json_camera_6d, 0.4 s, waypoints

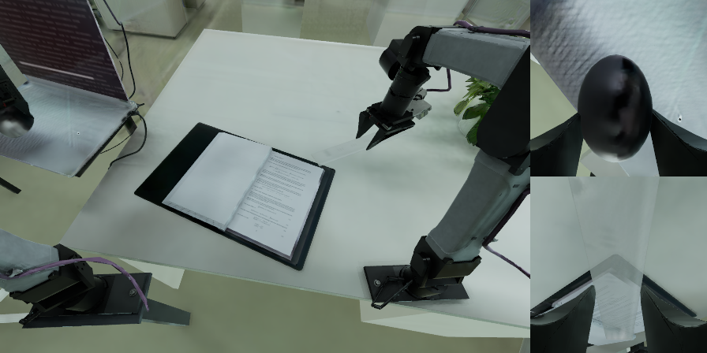R 277 -100 624, -2 59 81, 41 74 -53, 43. L -568 -131 509, -38 11 92, 76 -53 37, 59. Camera 563, 2 -57 -82
{"right": {"position": [0.277, -0.100, 0.624], "rotation": [0.914, -0.315, 0.256, 0.406, 0.744, -0.531], "gripper": 0.043}, "left": {"position": [-0.568, -0.131, 0.509], "rotation": [-0.527, -0.842, -0.115, 0.762, -0.528, 0.375], "gripper": 0.059}}

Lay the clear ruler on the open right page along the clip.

{"right": {"position": [0.190, -0.054, 0.609], "rotation": [0.765, -0.510, 0.393, 0.643, 0.628, -0.438], "gripper": 0.032}, "left": {"position": [-0.396, -0.116, 0.507], "rotation": [-0.395, -0.917, -0.053, 0.871, -0.392, 0.297], "gripper": 0.040}}
